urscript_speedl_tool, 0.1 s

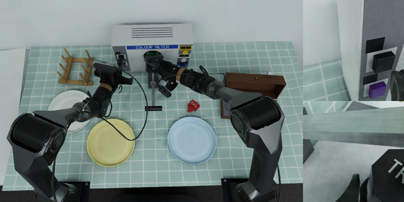R -15 735 455, -76 34 56, -42 -91 -2, 71. L -134 731 454, 28 30 91, 96 0 -29, 0. Camera 858, -2 92 38, 100 2 0

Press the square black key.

speedl(in_tool([0.000, 0.000, 0.000, 0.00, 0.00, 0.00]), a=5) # right
rq_move(72) # right
speedl(in_tool([-0.002, 0.006, -0.002, 0.00, 0.00, 0.00]), a=5) # left
rq_move(255) # left
